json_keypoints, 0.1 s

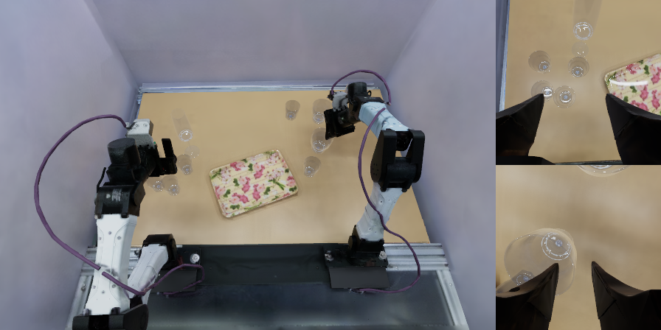R 444 -288 81, 39 25 -89, 32 -94 -12, 42. L 246 301 263, 85 -4 -52, -1 -100 5, 82. Camera -160 35 948, 48 1 -88, -1 -100 -1
{"right": {"points": [397.3, -317.5, 187.9, 433.9, -258.7, 85.1, 453.8, -316.9, 77.6]}, "left": {"points": [143.2, 305.6, 325.2, 245.0, 250.3, 265.7, 246.2, 351.6, 260.1]}}

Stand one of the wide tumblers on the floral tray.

{"right": {"points": [397.6, -313.4, 175.4, 440.2, -275.1, 69.5, 446.4, -294.0, 67.1]}, "left": {"points": [151.2, 309.8, 335.0, 255.6, 257.2, 277.4, 257.0, 359.3, 277.0]}}
